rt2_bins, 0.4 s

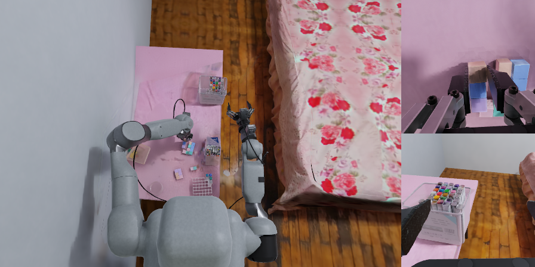R 665 -219 261, 96 13 -25, 14 -99 0, 100. L 514 70 36, 1 1 -100, -21 -98 -2, 19. Camera 56 -6 1448, 34 -1 -94, 1 -100 2

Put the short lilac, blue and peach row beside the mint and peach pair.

0 128 128 128 128 128 128 0 126 127 118 127 128 128 239
